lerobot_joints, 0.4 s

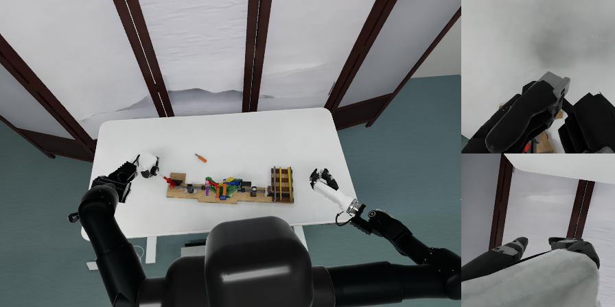R joints 12 -81 34 101 144 -18 -41, 391 -347 219, 94 -18 -29, 13 97 -18, 25, tips -18 140 185, -14 180 189, -25 143 149, -46 148 144, -68 151 138. L joints -94 27 71 -61 46 25 -17, 503 313 64, -11 -27 -96, 92 -40 1, 39, tips 44 113 190, 44 189 193, 49 130 149, 69 135 140, 89 138 130. Camera -7 12 1143, 47 -3 -88, -7 -100 0
{"right_j1.pos": 11.8, "right_j2.pos": -81.3, "right_j3.pos": 33.7, "right_j4.pos": 100.6, "right_j5.pos": 143.5, "right_j6.pos": -18.4, "right_j7.pos": -41.4, "right_grip.pos": 26, "right_thumb_x.pos": -18.0, "right_thumb_y.pos": 139.9, "right_thumb_z.pos": 185.4, "right_index_x.pos": -13.6, "right_index_y.pos": 180.2, "right_index_z.pos": 188.7, "right_middle_x.pos": -25.0, "right_middle_y.pos": 142.7, "right_middle_z.pos": 149.4, "right_ring_x.pos": -46.4, "right_ring_y.pos": 147.6, "right_ring_z.pos": 143.6, "right_little_x.pos": -67.7, "right_little_y.pos": 150.8, "right_little_z.pos": 138.2, "left_j1.pos": -93.7, "left_j2.pos": 26.6, "left_j3.pos": 71.2, "left_j4.pos": -61.5, "left_j5.pos": 45.6, "left_j6.pos": 24.8, "left_j7.pos": -17.2, "left_grip.pos": 41, "left_thumb_x.pos": 43.9, "left_thumb_y.pos": 113.3, "left_thumb_z.pos": 189.6, "left_index_x.pos": 43.8, "left_index_y.pos": 189.2, "left_index_z.pos": 193.4, "left_middle_x.pos": 49.4, "left_middle_y.pos": 130.4, "left_middle_z.pos": 148.5, "left_ring_x.pos": 69.4, "left_ring_y.pos": 134.5, "left_ring_z.pos": 140.3, "left_little_x.pos": 89.4, "left_little_y.pos": 138.0, "left_little_z.pos": 129.5}

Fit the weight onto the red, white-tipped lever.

{"right_j1.pos": 11.8, "right_j2.pos": -81.3, "right_j3.pos": 33.7, "right_j4.pos": 100.6, "right_j5.pos": 143.5, "right_j6.pos": -18.4, "right_j7.pos": -41.4, "right_grip.pos": 29, "right_thumb_x.pos": -18.0, "right_thumb_y.pos": 140.2, "right_thumb_z.pos": 185.2, "right_index_x.pos": -13.6, "right_index_y.pos": 179.4, "right_index_z.pos": 188.7, "right_middle_x.pos": -25.0, "right_middle_y.pos": 142.7, "right_middle_z.pos": 149.3, "right_ring_x.pos": -46.4, "right_ring_y.pos": 147.6, "right_ring_z.pos": 143.6, "right_little_x.pos": -67.7, "right_little_y.pos": 150.8, "right_little_z.pos": 138.2, "left_j1.pos": -96.9, "left_j2.pos": 34.7, "left_j3.pos": 65.5, "left_j4.pos": -68.7, "left_j5.pos": 36.4, "left_j6.pos": 22.6, "left_j7.pos": -18.2, "left_grip.pos": 0, "left_thumb_x.pos": 43.9, "left_thumb_y.pos": 113.3, "left_thumb_z.pos": 189.6, "left_index_x.pos": 43.8, "left_index_y.pos": 189.0, "left_index_z.pos": 193.4, "left_middle_x.pos": 49.4, "left_middle_y.pos": 130.4, "left_middle_z.pos": 148.5, "left_ring_x.pos": 69.4, "left_ring_y.pos": 134.5, "left_ring_z.pos": 140.3, "left_little_x.pos": 89.4, "left_little_y.pos": 138.0, "left_little_z.pos": 129.5}
